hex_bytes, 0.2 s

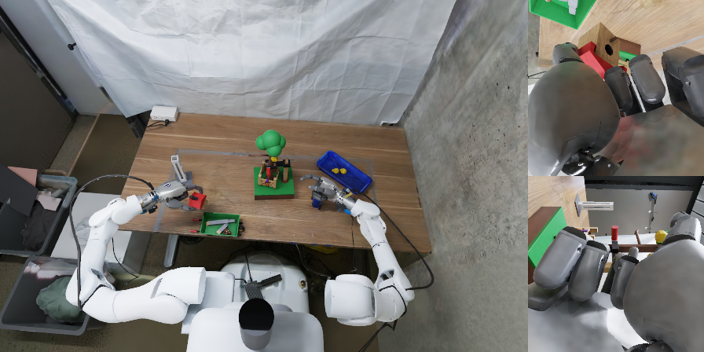R 199 1070 601, -91 -35 -21, 36 -48 -80, 59, tips -37 -132 237, -34 -203 238, -7 -141 131, 15 -145 126, 32 -145 125. L -264 1107 541, 59 81 -2, 32 -21 92, 59, tips -54 127 240, -54 198 240, -17 134 146, 1 139 144, 16 149 121. Camera 1299, 2 86 51, 100 -2 0

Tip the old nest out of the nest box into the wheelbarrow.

84E7DB81D7E774D8D45858008008008008008008008008008008008008008008006DB853863840856917D6B800800800800800800800800800800800800800800800
